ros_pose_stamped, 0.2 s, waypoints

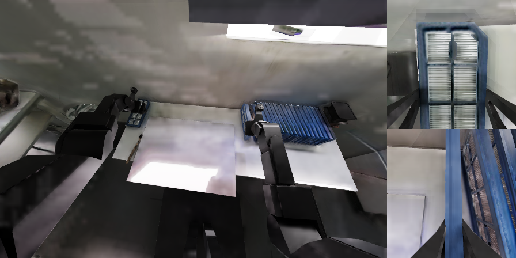R 538 -234 73, 55 -1 -83, -2 -100 1, 17. L 667 405 23, 34 -5 -94, -13 -99 0, 86. Base. Camera 218 26 634, 47 5 -88, 4 -100 -3
right_pose: {position: {x: 0.5376, y: -0.2338, z: 0.0729}, orientation: {x: 0.957, y: -0.007, z: 0.290, w: 0.005}}
right_gripper: {position: 0.0169}
left_pose: {position: {x: 0.6670, y: 0.4045, z: 0.0230}, orientation: {x: 0.982, y: -0.067, z: 0.175, w: 0.012}}
left_gripper: {position: 0.0858}
base: {forward: 0.0000, left: 0.0000, turn_left: 0.000}

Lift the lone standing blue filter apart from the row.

right_pose: {position: {x: 0.5331, y: -0.2321, z: 0.0790}, orientation: {x: 0.960, y: -0.008, z: 0.281, w: 0.004}}
right_gripper: {position: 0.0000}
left_pose: {position: {x: 0.6636, y: 0.3990, z: 0.0313}, orientation: {x: 0.984, y: -0.074, z: 0.164, w: 0.012}}
left_gripper: {position: 0.0723}
